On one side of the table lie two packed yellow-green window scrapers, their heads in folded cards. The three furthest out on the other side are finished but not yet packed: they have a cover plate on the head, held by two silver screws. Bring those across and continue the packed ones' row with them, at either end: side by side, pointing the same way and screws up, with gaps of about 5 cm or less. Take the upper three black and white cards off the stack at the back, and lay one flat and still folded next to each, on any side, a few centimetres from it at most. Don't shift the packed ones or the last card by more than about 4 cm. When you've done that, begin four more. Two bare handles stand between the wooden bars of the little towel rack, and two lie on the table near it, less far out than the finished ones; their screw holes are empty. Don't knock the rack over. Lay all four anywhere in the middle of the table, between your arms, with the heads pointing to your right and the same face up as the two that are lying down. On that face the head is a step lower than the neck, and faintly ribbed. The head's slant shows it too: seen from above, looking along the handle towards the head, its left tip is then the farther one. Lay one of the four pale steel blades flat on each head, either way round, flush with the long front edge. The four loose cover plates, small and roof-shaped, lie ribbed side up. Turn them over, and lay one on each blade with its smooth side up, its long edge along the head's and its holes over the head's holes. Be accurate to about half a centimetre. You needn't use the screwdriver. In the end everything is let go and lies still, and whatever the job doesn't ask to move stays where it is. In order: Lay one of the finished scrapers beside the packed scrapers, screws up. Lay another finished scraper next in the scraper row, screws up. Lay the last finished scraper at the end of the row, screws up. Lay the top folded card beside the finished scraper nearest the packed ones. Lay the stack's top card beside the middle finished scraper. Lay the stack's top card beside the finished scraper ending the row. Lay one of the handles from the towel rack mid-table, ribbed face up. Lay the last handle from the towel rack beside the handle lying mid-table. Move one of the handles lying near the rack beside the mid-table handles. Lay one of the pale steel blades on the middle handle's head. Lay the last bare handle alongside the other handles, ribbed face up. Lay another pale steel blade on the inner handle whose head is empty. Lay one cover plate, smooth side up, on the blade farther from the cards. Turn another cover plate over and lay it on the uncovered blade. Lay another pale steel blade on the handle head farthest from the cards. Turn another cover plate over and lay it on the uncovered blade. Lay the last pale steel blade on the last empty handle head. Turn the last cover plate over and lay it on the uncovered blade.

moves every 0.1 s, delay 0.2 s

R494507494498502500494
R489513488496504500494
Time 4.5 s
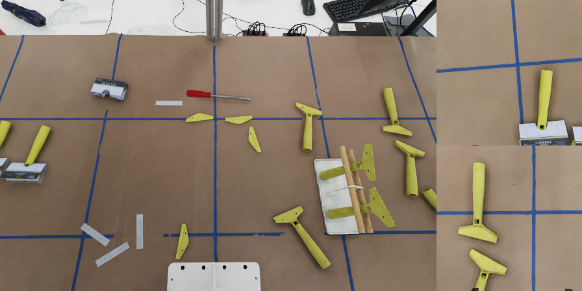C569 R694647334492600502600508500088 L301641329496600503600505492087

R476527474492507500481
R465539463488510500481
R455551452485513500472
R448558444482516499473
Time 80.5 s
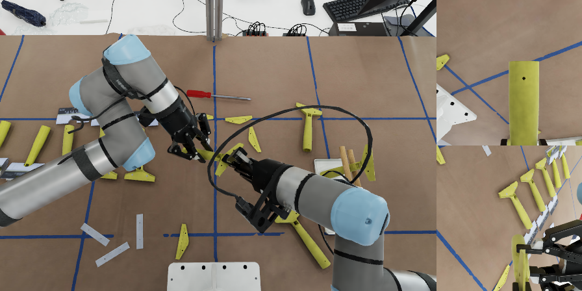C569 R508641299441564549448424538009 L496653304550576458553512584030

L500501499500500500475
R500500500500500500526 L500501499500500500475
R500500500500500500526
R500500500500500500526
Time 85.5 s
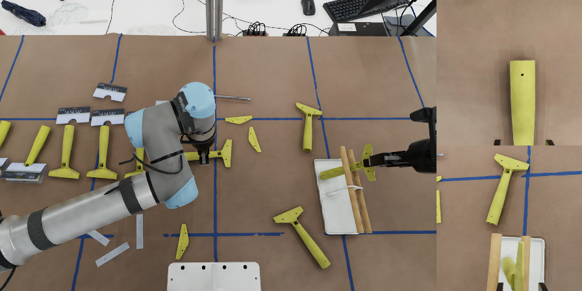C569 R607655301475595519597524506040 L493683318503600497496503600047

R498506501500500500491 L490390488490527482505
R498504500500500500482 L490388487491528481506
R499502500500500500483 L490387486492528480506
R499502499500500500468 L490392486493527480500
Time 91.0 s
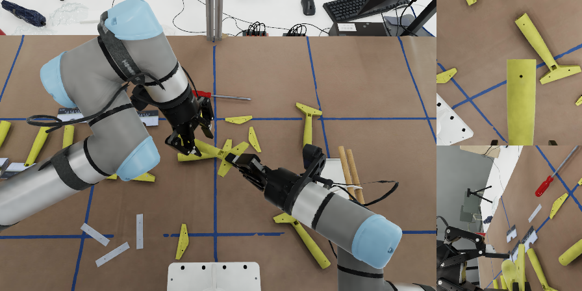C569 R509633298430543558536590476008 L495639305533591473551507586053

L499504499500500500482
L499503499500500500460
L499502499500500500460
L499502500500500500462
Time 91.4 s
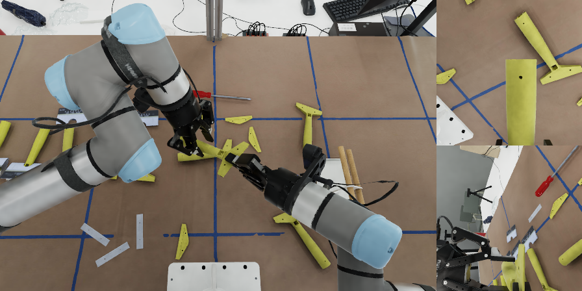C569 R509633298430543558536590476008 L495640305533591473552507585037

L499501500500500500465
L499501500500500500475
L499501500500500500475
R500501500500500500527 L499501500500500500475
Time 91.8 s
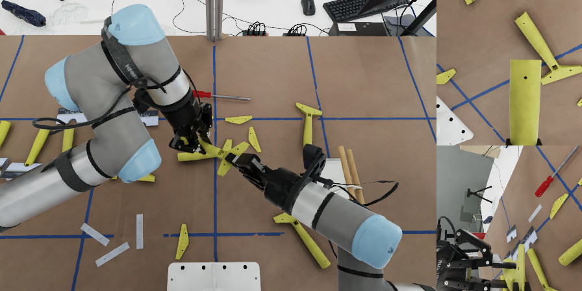C569 R509633298430542558536590476008 L495640305533591473552507585024

R500501501500500500527
R500500501500500500527
R500500501500500500527
R507496495500500500514
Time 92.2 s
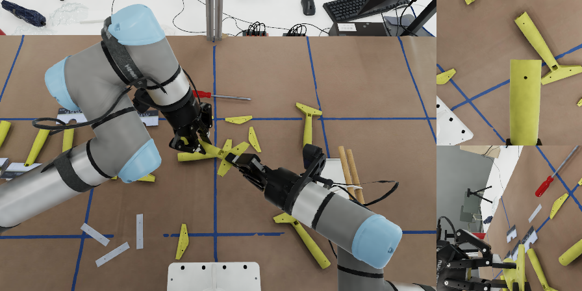C569 R509633298430543558536590476014 L495640305533591473552507585024

R514492489
R530489476501498492500
R543489464501495485500
R556505454501489473507
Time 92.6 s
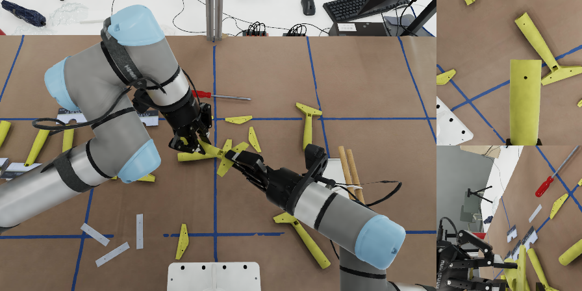C569 R511632296430543558536590477034 L495640305533591473552507585024

R565521448501484463507
R570540446500479457511
R572553445499475453511
R573561445498471452509
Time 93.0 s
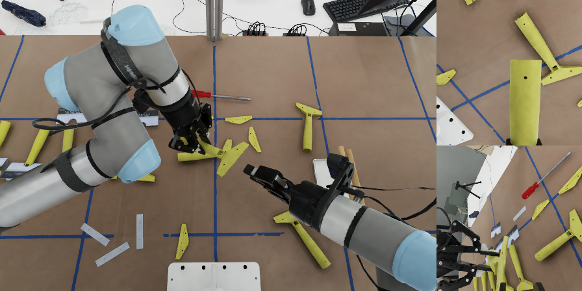C569 R523633287436555553554582481038 L495640305533591473552507585024

R573565445496469453508
R573566446494466454508
R573567446492464456507
R574567446489463458500 L497496501500499501490
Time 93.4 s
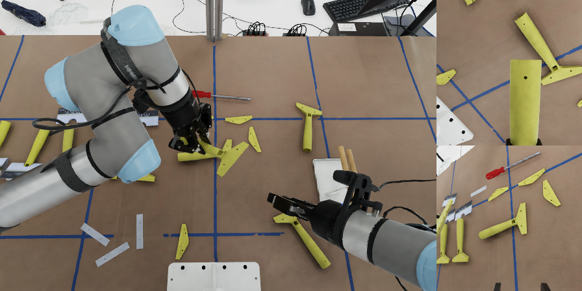C569 R540646274451578540584554496047 L495640305533591473552507585024

R574567445487461460500 L493492503500498502490
R572565447485462463500 L489506500501493506490
R569562449483462466500 L485521497502488510490
R560554458484468472500 L479549492504480516490
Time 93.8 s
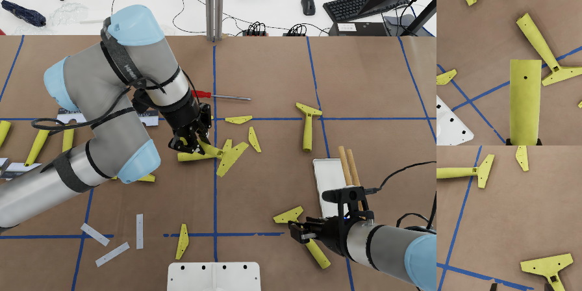C569 R559665260476595519595519525053 L494640305532591473551507586024

R550544465486473478500 L475572485506473521490
R534530477490482485500 L471590481508467524490
R521519486494489491500 L469599479510464525490
R511510493497494495500 L471603480512462524490
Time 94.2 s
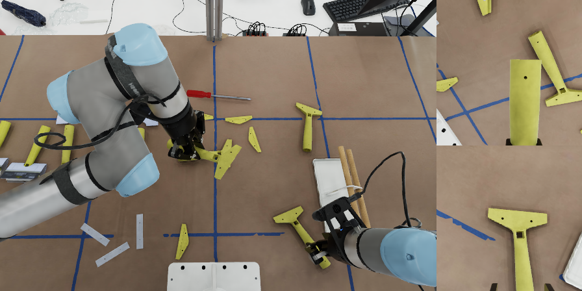C569 R571676251494600504589503546053 L490650303524595480537510592024

R506506497499497498500 L473604482513462523490
R503503499 L480592487511470518490
R502502499 L487579492508479513490
R501502499 L492560495505487507490
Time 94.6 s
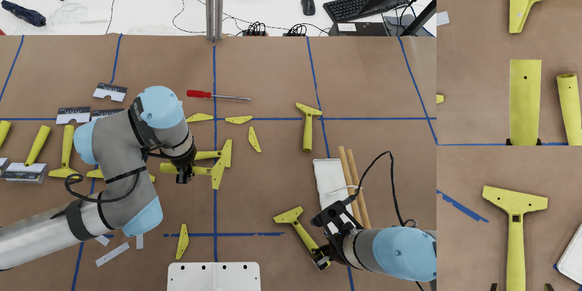C569 R575679248499600500585500552053 L483674299508599493505506600024

R501502499 L496545498503493504490
L497532499502497502490
L498522499
L498514500
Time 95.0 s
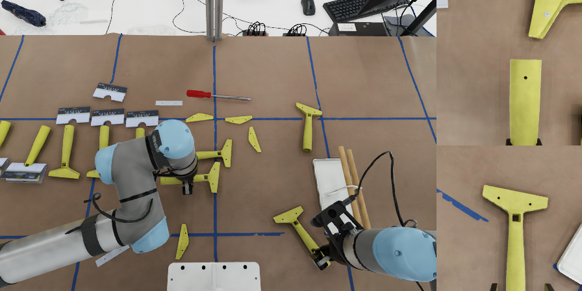C569 R575679248499600500585500552053 L481691297500600500491500600024

L499509500
L499505500
L499503500
L499502500
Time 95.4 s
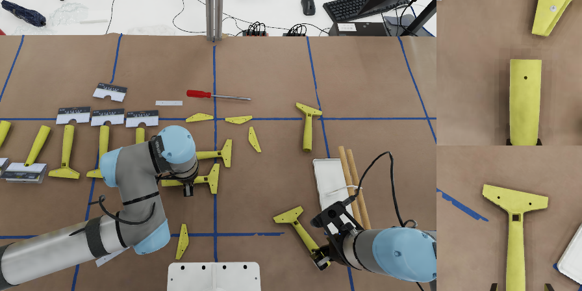C569 R575680248500600500585500552053 L481694297500600500491500600024

hold
hold
R496506505 L499501500500499500523
R493513509 L499501500500499500523
R487526515 L499500500500500500523
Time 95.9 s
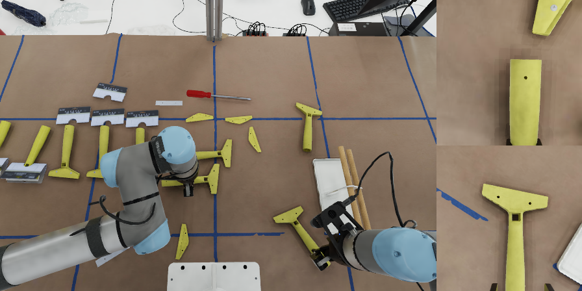C569 R576680248500600500585500553053 L481694297500600500491500600024

R483536520 L500500500500500500523
R485539518 L500489500500500500521
R488538515 L500478500500500500505
R492532510 L496460494500511500500
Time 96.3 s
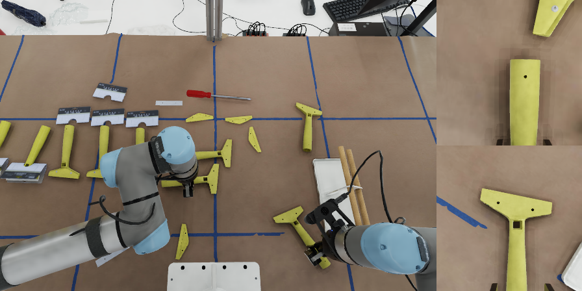C569 R573686251500600500585500553053 L481694297500600500490500600047

R495526506 L491446488500523500500
R497519504 L476449469500539500500
R498514502 L463456451500551500500
R499508502500500500492 L451469433500562500495
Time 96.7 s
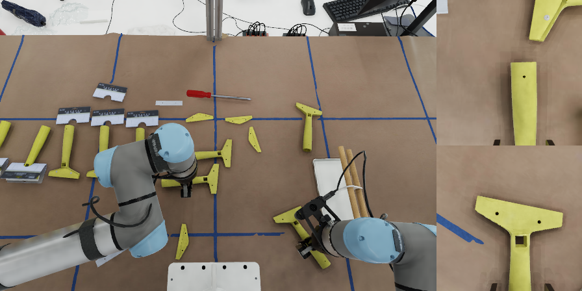C569 R571694253500600500585500553053 L480685295500600500502500600048

R499504501500500500492 L443480420499569500495
R499502501500500500483 L438490413500573500494
R499501501500500500483 L436496410500575500490
R499500501500500500460 L437504411500573500500
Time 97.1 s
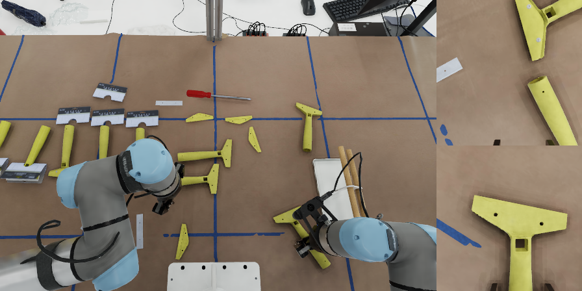C569 R571696254500600500585500553045 L468679278500600500551500586044

R499500501500500500460 L439510413500572500500
R499499501500500500464 L449513427500561500500
R499499501500500500466 L457514440500551500500
R501485501500500500476 L472510460500535500500
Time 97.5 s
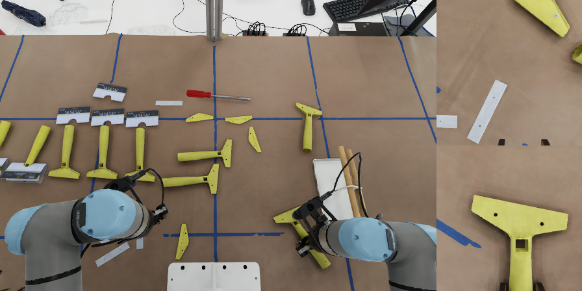C569 R571696253500600500585500553025 L453680257499600500591500541038

R501473501500500500476 L483506475500522500500
R493454503500511500476 L491503487500512500500
R486440506500523500490 L496501494500506499500
R462443514500539500490 L499500497
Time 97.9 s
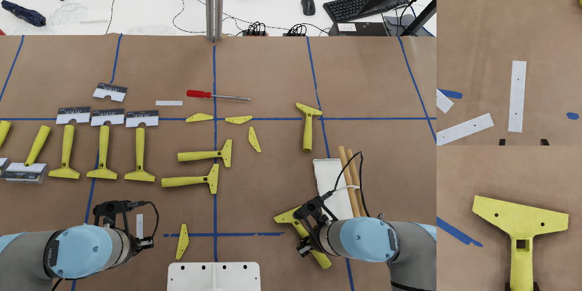C569 R571693254500600500585500552025 L446683248499600500599501514038

R439450521500552500490
R418465528500562500490
R404477533500568500490
R396488536500572500490
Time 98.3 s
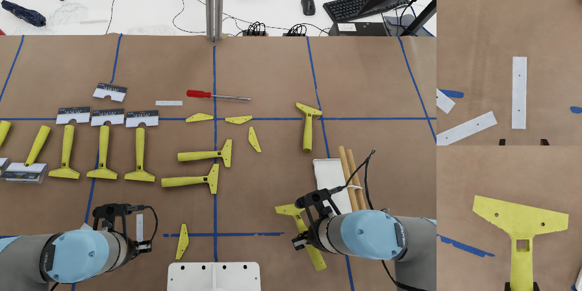C569 R561680257500600500598500521025 L446683247500600500599500512038

R392495538500574500490
R389498538500574500490
R388500539500575500490
R387501539500575500490
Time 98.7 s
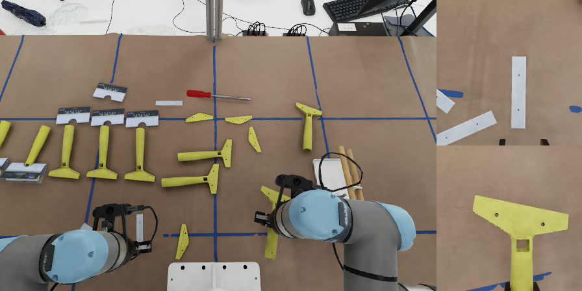C569 R539678264500600500595500470025 L446683247500600500599500512038

R387502539500575500490
R398512536500571500490
R408521532500566500490
R434532524500551500490
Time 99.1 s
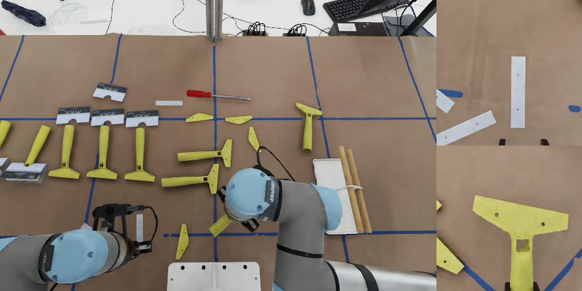C569 R509679273500600500553500415025 L446683247500600500599500512038

R456540516500537500490
R475538510500523500490
R487534506500513500490
R493526502500506500490
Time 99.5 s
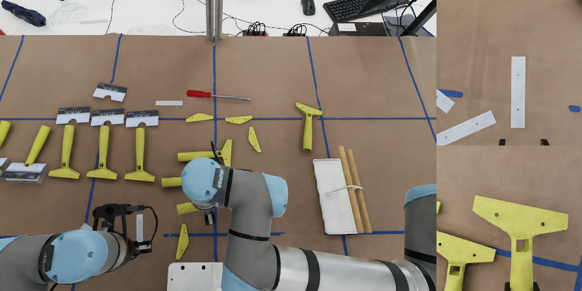C569 R494687279500600500515500401025 L446683247500600500599500512038

R496519500
R497512500
R498506500
R498503500
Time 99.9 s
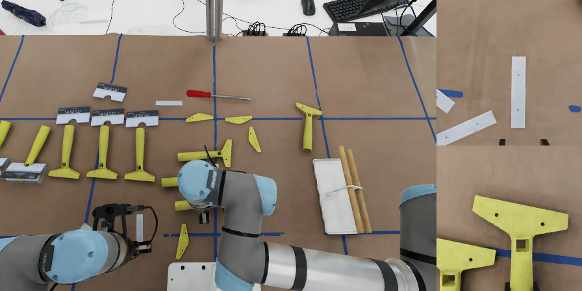C569 R493694279501600500510499400025 L446683247500600500599500512038

hold
hold
hold
R498499500
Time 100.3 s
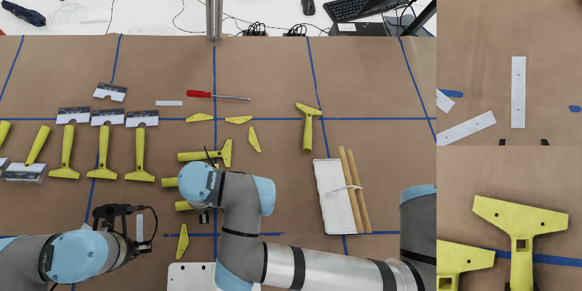C569 R493695279501600500510500400025 L446683247500600500599500512038

hold
hold
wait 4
R501500500500500500524 L498503509
R501500500500500500524 L497507517
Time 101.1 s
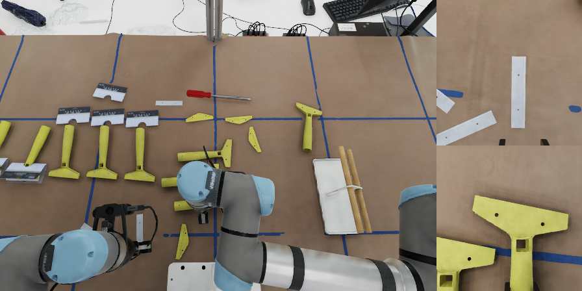C569 R492695279500600500510500400025 L446683247500600500599500512038

R501500500500500500524 L495515530500500500492
R501500500500500500524 L493523541500500500492
R501488500500500500516 L494528537500500500492
R501476500 L495531530
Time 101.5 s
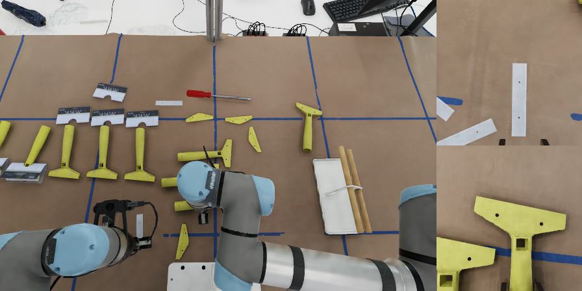C569 R492695279500600500510500400047 L445685251500600500599500512038

R510459505500494500500 L497528519
R518445511500488500500 L498525511
R541448527500479500500 L499519506
R562457540500473500500 L499514503
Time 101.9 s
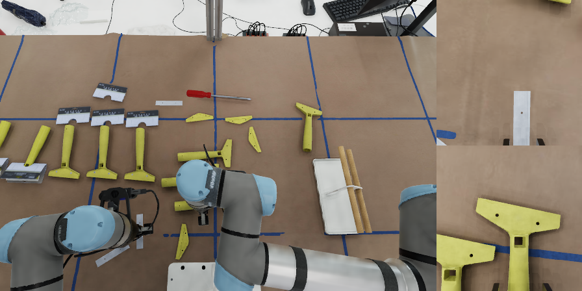C569 R493688279500600500512500401049 L444692258500600500599500512030

R580471552500468500500 L500509502
R591483559500465500500 L500505501
R597491562500464500500 L500503501
R600496564500463500500
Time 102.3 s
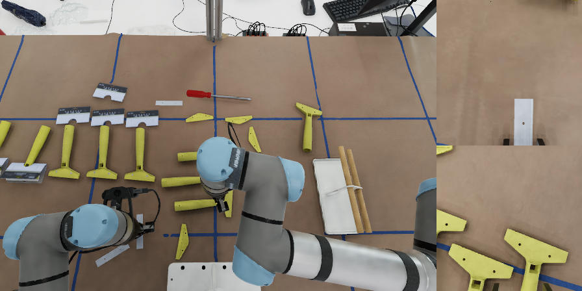C569 R508679289500600499535499406049 L444696259500600500599500512030

R601499565500463501500
R602501565500463501500
R602502565500463501500 L500500500500501500470
R603502565501463500500 L500500500500501500470
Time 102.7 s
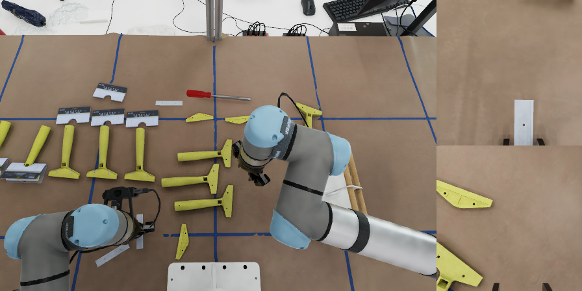C569 R528678303500600499559499419049 L444696259500600500599500512030

R603502565501463500500 L500500500500500500470
R603503565501462500500
R601503564500463500500 L500500500500500500481
R599502563500464500500 L500500500500500500481
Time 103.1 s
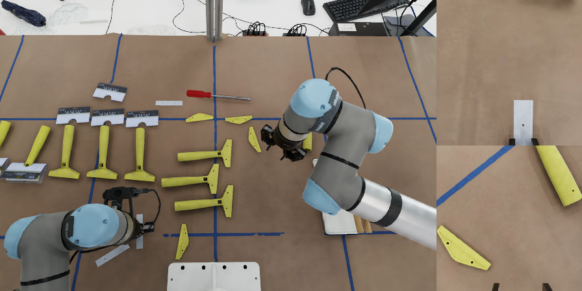C569 R555679321500600500583500444049 L444696259500600500599500511018

R585502554500469500500 L500500500500500500481
R572502545500475500500
R550501531500483500500
R532501519500490500500
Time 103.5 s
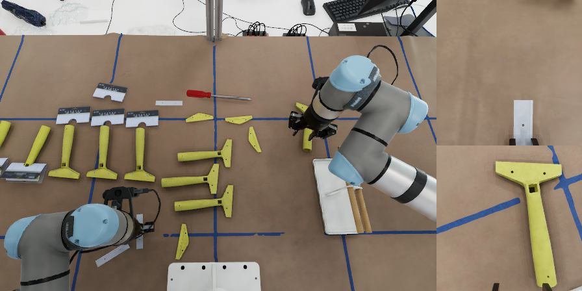C569 R577679335500600500595500470049 L444696259500600500599500512018

R518500511500494500500
R510500506
R505500503
R503500502
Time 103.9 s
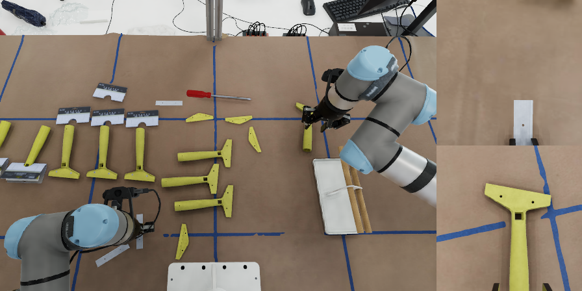C569 R584679339500600500598500478049 L444696259500600500599500512018

R503500501
R502500501
R502500501
R502500501
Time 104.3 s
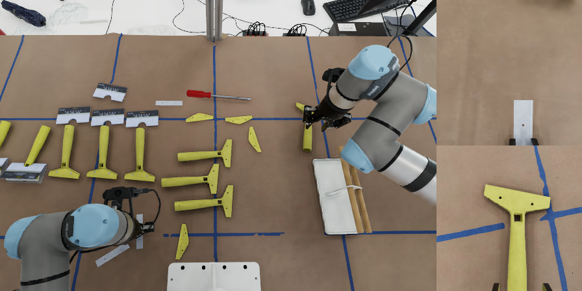C569 R585680339500600500598500479049 L444696259500600500599500512018

R502500501
R502500501
R502500501
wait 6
R500507505 L500489500
R500514511 L500479500
R501526518 L504460502500501501490
R501536523 L508446503500502502490
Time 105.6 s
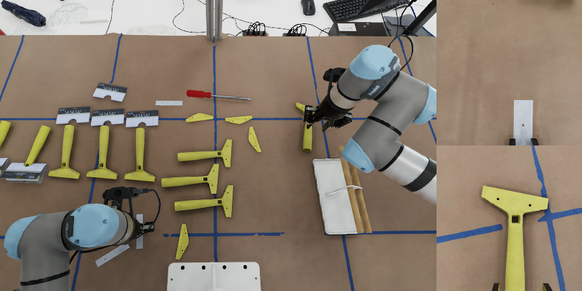C569 R585680340500600500598500479049 L444695259500600500599500512018

R501538520 L528446511501504503490
R501538516 L547450518501505504490
R500532509 L568463526502507504490
R499527504 L582474532502507505490
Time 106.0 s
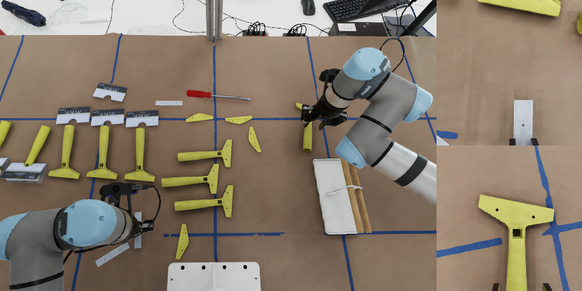C569 R586687345500600500598500479049 L446685260499600500599501510018

R498520502 L591484535502508505490
R498515500 L596491538502508506490
R498509500500499500495 L599497539502508506490
R498506499500499500495 L601501539502508506490
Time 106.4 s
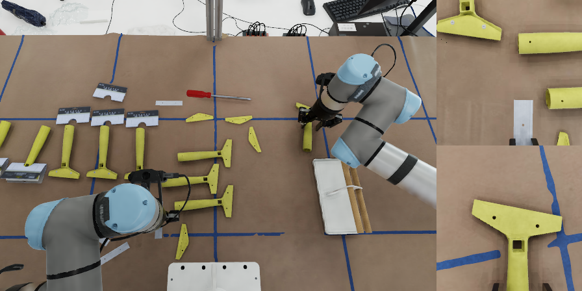C569 R586694346500600500598500479049 L464678267495600502600505504018

R498503499500499500487 L598506538502508506490
R498502499500500500487 L594510537502508505490
R498501499500500500460 L579512531501507504490
R498501499500500500460 L565512526501506504490
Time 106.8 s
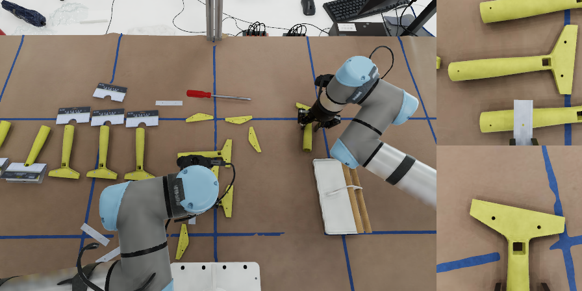C569 R586696347500600500598500479044 L488679276490599504599510498018

R497501499500500500464 L545509518501504502490
R497501499500500500465 L528506511
R498491499500500500477 L515503506
R498482499500500500477 L508501503
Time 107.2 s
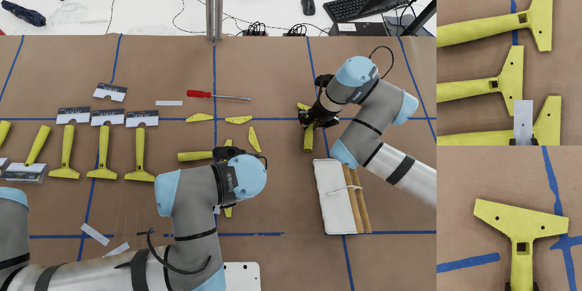C569 R586696347500600500598500479024 L505682283487599506599513493018

R495466498500510500477 L504500502
R493453498500520500490 L502500501
R478449493500539500490
R464448489500554500490
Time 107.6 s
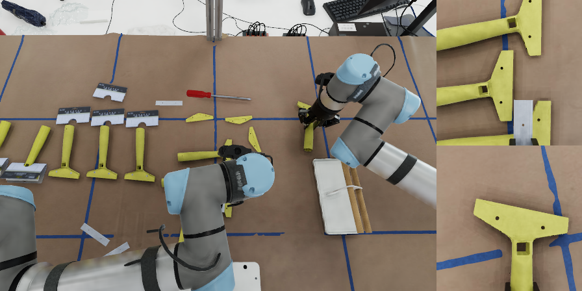C569 R586692346500600500597500477024 L507682284487599506599513492018

R448455485500566500490
R436461482500573500490
R431469479500574500490
R430473478500573500490
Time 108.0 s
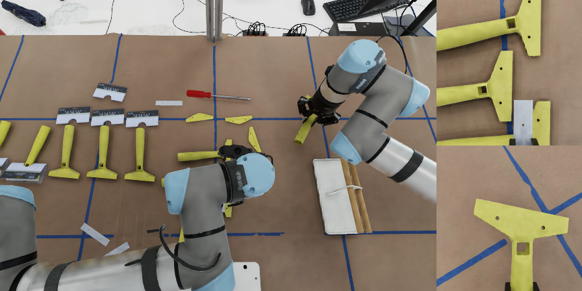C569 R577679344500600500576500435024 L507682284487599506599513492018

R440479481500562500490
R449483484500552500490
R465489488500535500490
R477493492500522500490
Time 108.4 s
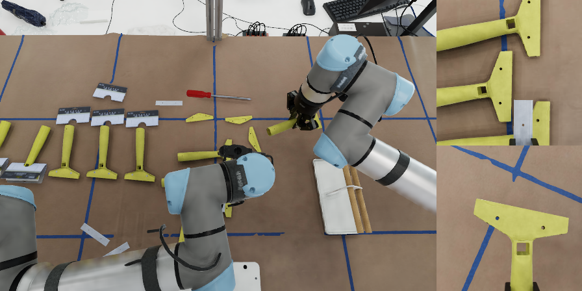C569 R563674340500600500534500406024 L507682284487599506599513492018

R486496495500512500490
R492498497500506500490
R495499498
R497499498
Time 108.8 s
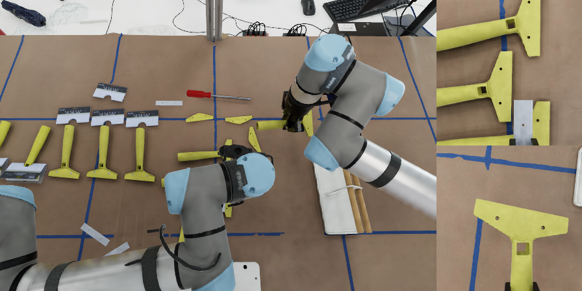C569 R557672338500600500510500401024 L507682284487599506599513492018

R497499498
R498499498
R498499499
R498500499
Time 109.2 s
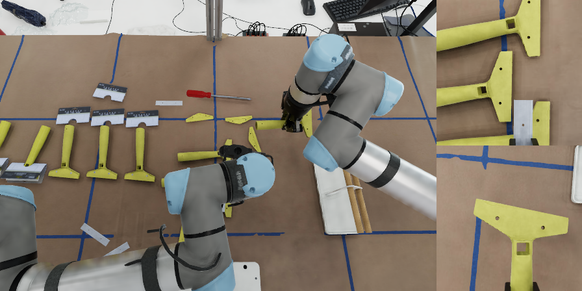C569 R557671338500600500509500400024 L507682284487599506599513492018

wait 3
L497503509
L494507517
L489513533
L484519545500501500490
L483523545
L483525541
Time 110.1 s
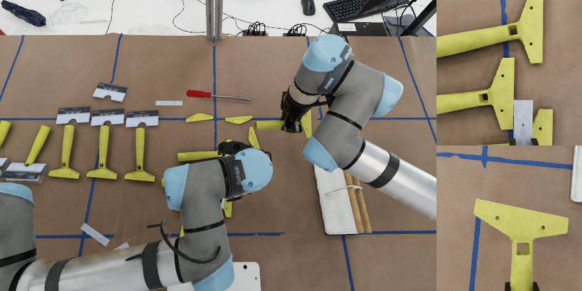C569 R556671337500600500509500400024 L506684289487599506599513492018

L487524530
L490523519
L493519511
L495516506
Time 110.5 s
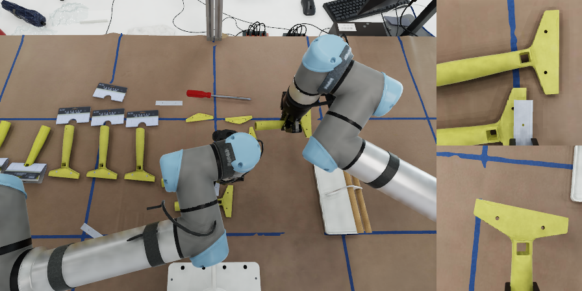C569 R556671337500600500509500400024 L502689298487599506599513491018

L497511503
L498507501
L498504501
L498503500
